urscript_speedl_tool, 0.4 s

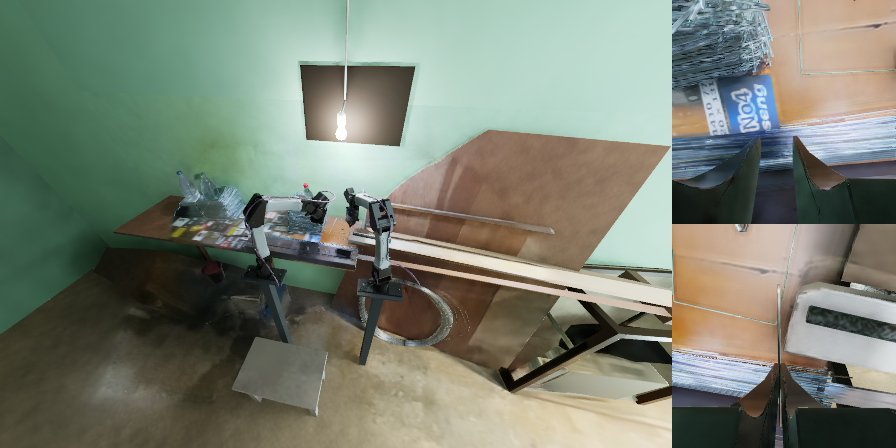R 92 814 983, -4 92 40, 99 8 -9, 1. L -93 779 963, 20 75 63, 94 4 -34, 24. Camera 934, 0 63 77, 100 0 0

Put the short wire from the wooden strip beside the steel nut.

speedl(in_tool([0.072, -0.070, 0.055, 0.04, 0.08, 0.04]), a=5) # right
rq_move(255) # right
speedl(in_tool([-0.008, -0.063, -0.047, 0.03, -0.08, -0.02]), a=5) # left
rq_move(186) # left
